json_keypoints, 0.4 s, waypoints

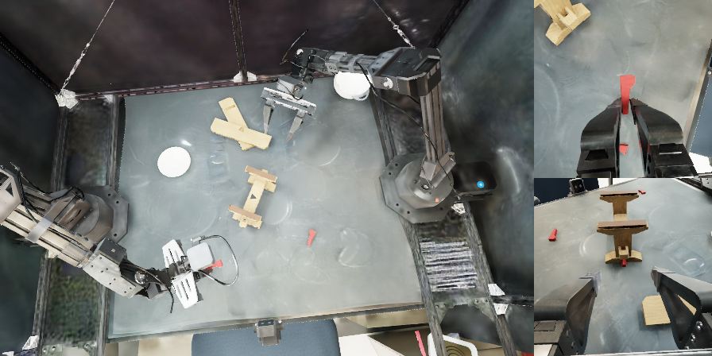R 169 -78 114, -83 44 -36, 47 88 -1, 56. L -165 135 90, 12 -50 -86, -94 -35 7, 8. Camera -222 -22 923, 31 -2 -95, -10 -99 -2
{"right": {"points": [268.3, -130.7, 156.8, 151.3, -111.7, 114.5, 187.1, -44.7, 113.6]}, "left": {"points": [-179.8, 194.4, 193.2, -178.5, 129.7, 91.1, -152.4, 139.3, 89.2]}}

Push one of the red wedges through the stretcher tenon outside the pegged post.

{"right": {"points": [284.8, -143.6, 193.9, 175.7, -109.9, 150.9, 196.4, -71.4, 150.9]}, "left": {"points": [-181.6, 179.0, 258.9, -174.1, 104.1, 164.9, -157.1, 113.7, 160.7]}}
